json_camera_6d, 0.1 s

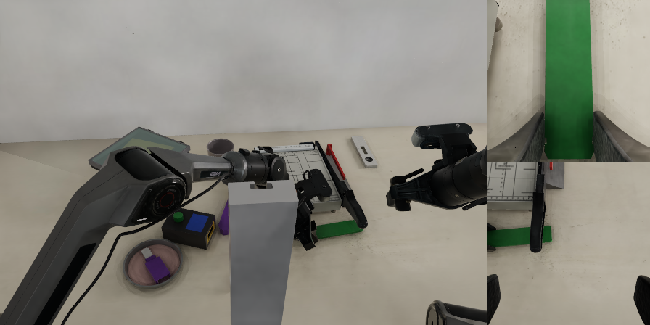R 303 58 642, -6 28 96, 100 -6 8, 99. L 141 152 819, 47 63 62, 20 61 -77, 33. Camera 603, 0 -79 -62
{"right": {"position": [0.303, 0.058, 0.642], "rotation": [-0.079, -0.959, 0.271, 0.995, -0.060, 0.076], "gripper": 0.099}, "left": {"position": [0.141, 0.152, 0.819], "rotation": [0.862, -0.483, -0.157, 0.201, 0.608, -0.768], "gripper": 0.033}}

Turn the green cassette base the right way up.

{"right": {"position": [0.303, 0.058, 0.642], "rotation": [-0.077, -0.959, 0.271, 0.995, -0.059, 0.076], "gripper": 0.078}, "left": {"position": [0.131, 0.151, 0.816], "rotation": [0.862, -0.482, -0.157, 0.200, 0.608, -0.768], "gripper": 0.000}}
